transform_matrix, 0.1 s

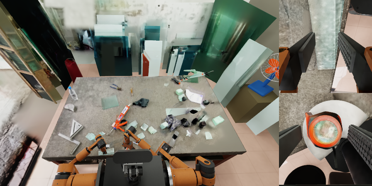R 338 67 58, -1 0 -100, -46 -89 0, 68. L 343 298 46, 0 0 -100, -100 -10 0, 35. Camera -116 -14 1408, 67 -3 -74, -5 -100 0
right matrix: 0.888 -0.460 -0.006 0.338 -0.460 -0.888 -0.002 0.067 -0.005 0.005 -1.000 0.058; gripper: 0.068
left matrix: 0.099 -0.995 0.001 0.343 -0.995 -0.099 -0.002 0.298 0.002 -0.001 -1.000 0.046; gripper: 0.035

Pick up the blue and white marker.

right matrix: 0.888 -0.460 -0.010 0.337 -0.460 -0.888 0.000 0.067 -0.009 0.004 -1.000 0.069; gripper: 0.067
left matrix: 0.100 -0.995 0.001 0.342 -0.995 -0.100 -0.004 0.298 0.004 -0.001 -1.000 0.046; gripper: 0.037
